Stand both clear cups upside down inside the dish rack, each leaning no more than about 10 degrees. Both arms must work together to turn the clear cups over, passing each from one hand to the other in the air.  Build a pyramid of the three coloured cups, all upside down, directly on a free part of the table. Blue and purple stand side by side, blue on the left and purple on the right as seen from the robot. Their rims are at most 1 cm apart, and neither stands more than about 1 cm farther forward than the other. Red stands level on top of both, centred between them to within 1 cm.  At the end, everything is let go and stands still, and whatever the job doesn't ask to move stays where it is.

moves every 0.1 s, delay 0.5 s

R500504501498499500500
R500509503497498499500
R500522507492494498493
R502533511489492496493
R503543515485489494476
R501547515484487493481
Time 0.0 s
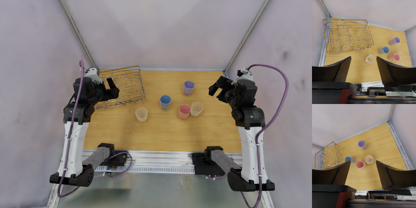C558 R577645360505543590593531480087 L437650361512548587597476500086

R500542513486486494486
R500541512487486494472
R501538512488486494473
R501537513489486494480
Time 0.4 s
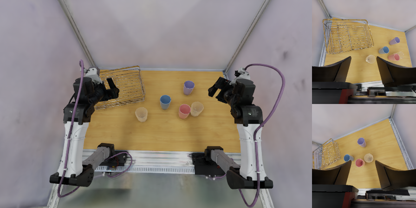C558 R577652362502549587594529482078 L437650361512548587597476500086

R502540514488486494500
R502542514488486494500
R503538515489486494500
R503539516490486494500
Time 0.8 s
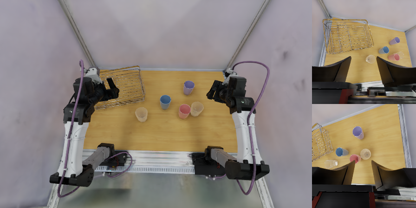C558 R577667367495565576597523487046 L437650361512548587597476500086

R503540516490487494500
R504539515491488494500
R503529512494490495500
R502524511495491496500
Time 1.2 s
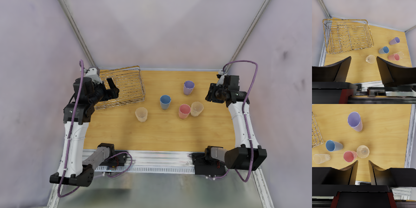C558 R577681370489577563598517496036 L437650361512548587597476500086

R502519510497491497500
R501518510497492497500
R501517509497493498500
R500513508498494498500
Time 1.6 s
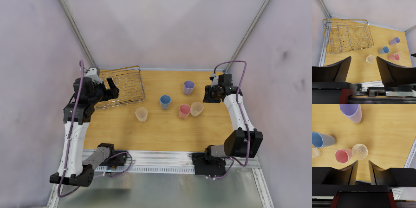C558 R578694374487585550599513504036 L437650361512548587597476500086

R500509507499495498500
R500505506500495498500
R500504506500496499500
R500504506500496499500
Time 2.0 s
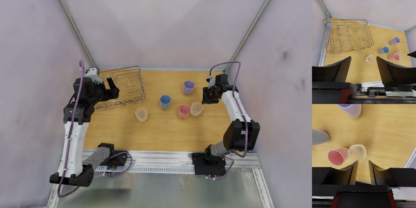C558 R578702376486589543599511509036 L437650361512548587597476500086

R500506506500496499500
R500506507500496499500
R500503506501496499500
R500501505501497499500
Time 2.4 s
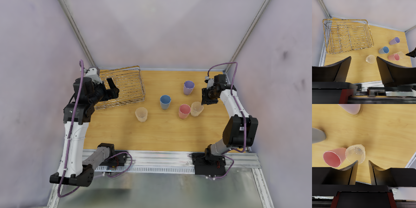C558 R578706377486591540599511512036 L437650361512548587597476500086

R499498505501497499500
R499497504
R499497504
R499497504
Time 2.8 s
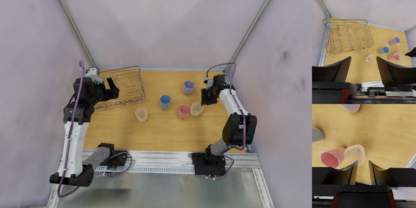C558 R579708377485591538599510513036 L437650361512548587597476500086

R499496504
R499496504
R499496504
R500497503
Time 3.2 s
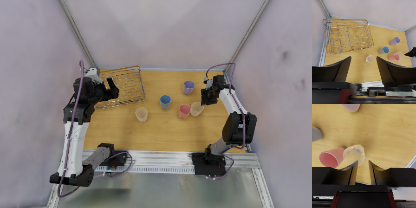C558 R579709377485592537598510514036 L437650361512548587597476500086

hold
hold
hold
hold
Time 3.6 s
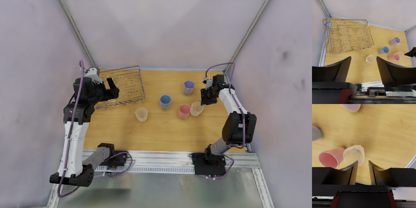C558 R579708378485592537598509516036 L437650361512548587597476500086

R499507500
R498515501
R497523502
R496532501
R497534498
R498531498
R500522499
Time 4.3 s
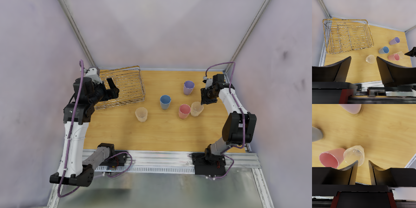C558 R579708379485591538598509516036 L437650361512548587597476500086

R500516500
R500511499
R500509497
R500509495499502500464
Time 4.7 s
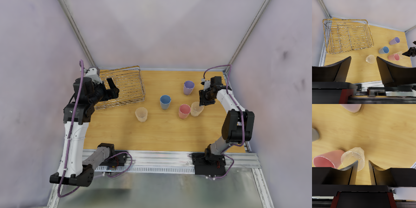C558 R578715379485591537598509518036 L437650361512548587597476500086

R500510493498502500464
R500510493498502500477
R501509491497502500500
R501509491497502500500
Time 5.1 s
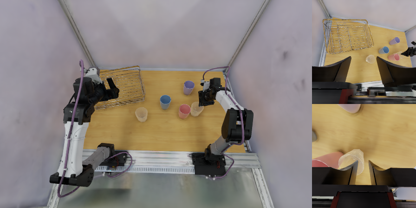C558 R578717381485591539598509518036 L437650361512548587597476500086

R501509491497501500500
R501503491497501500496 L501500500500500499500
R502497492497501500496 L501501501499501498500
R503484492497502500496 L503502502498502495500
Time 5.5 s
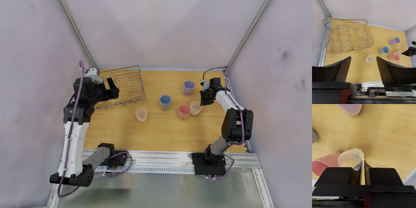C558 R577717381484590540598509518004 L437650361512548587597476500086

R505472493497502500496 L506504502497503492500
R506457494 L509505503496504489500
R506447498 L512507504496505487500
R507449496 L512508504495505486500
R506450492499502502496 L514509505495506484500
R504451489498502505496 L516506507496506483500
R502456488498502506496 L516505507497507484500
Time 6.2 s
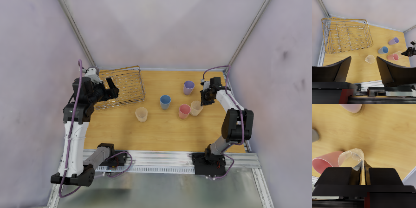C558 R577714381484591538598510518004 L437650361513548587596474500086

R494459488499503514496 L520505509497507482500
R486464486498503521496 L522505511497508480500
R474471484498505527496 L526507513496508477500
R464473485499506531496 L528508515496508476500
